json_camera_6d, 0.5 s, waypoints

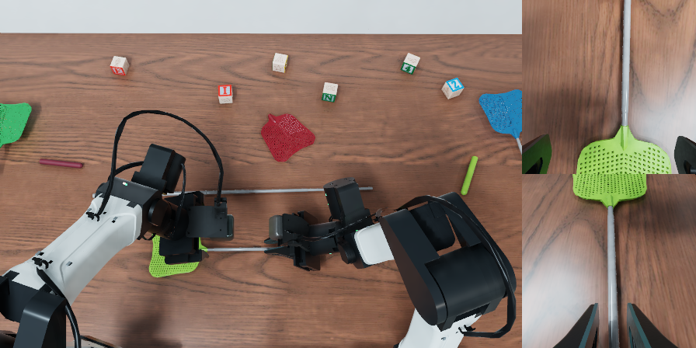R 20 141 887, -86 20 46, 0 -92 39, 19. L -108 114 848, 40 33 85, 2 93 -37, 77. Camera 893, -2 -41 -91
{"right": {"position": [0.020, 0.141, 0.887], "rotation": [-0.506, -0.337, -0.794, -0.002, -0.920, 0.392], "gripper": 0.019}, "left": {"position": [-0.108, 0.114, 0.848], "rotation": [0.914, -0.165, -0.369, 0.018, 0.928, -0.371], "gripper": 0.077}}

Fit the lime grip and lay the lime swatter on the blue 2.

{"right": {"position": [0.048, 0.106, 0.859], "rotation": [-0.520, -0.377, -0.766, 0.062, -0.912, 0.406], "gripper": 0.029}, "left": {"position": [-0.116, 0.122, 0.834], "rotation": [0.764, -0.253, -0.594, 0.002, 0.921, -0.389], "gripper": 0.060}}
